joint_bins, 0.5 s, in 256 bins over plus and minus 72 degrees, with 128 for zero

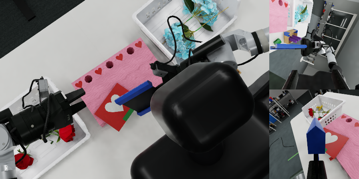R joints -30 -76 54 -132 -80 14 -102, 220 -57 268, 18 84 -51, 82 -41 -39, 5. L joints -33 72 -15 -99 144 71 70, 315 154 425, -9 -95 -28, 25 -30 92, 62. Camera 104 121 1354, 15 -11 -98, -60 -80 0

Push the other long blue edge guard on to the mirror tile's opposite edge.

135 110 111 124 141 173 104 0 128 128 128 128 128 128 128 173
